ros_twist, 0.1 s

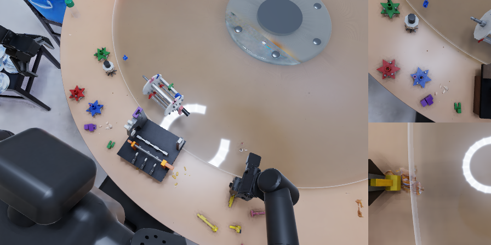R 278 -399 21, -18 -2 -98, 13 -99 -1, 8. L 291 440 294, 16 -22 -96, -98 -12 -13, 107. Camera 162 -221 1010, 26 16 -95, 52 -85 0

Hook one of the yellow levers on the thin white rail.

right_twist: {linear: {x: 0.001, y: 0.003, z: 0.035}, angular: {x: 0.00, y: 0.00, z: 0.00}}
right_gripper: {position: 0.000}
left_twist: {linear: {x: 0.000, y: 0.000, z: 0.000}, angular: {x: 0.00, y: 0.00, z: 0.00}}
left_gripper: {position: 0.107}
